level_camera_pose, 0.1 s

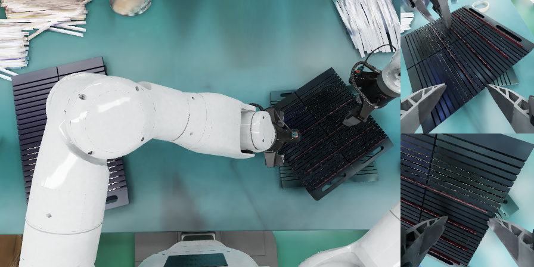R 442 793 229, -9 99 -13, 59 16 79, 79. L 230 795 146, 54 84 7, -3 11 -99, 79. Camera 859, 0 98 20, 100 0 0
R611698307491599487559516579079 L558699286554584507497511401079

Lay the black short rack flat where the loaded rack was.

R606698306489598486559518578079 L556697289556583509497512401079
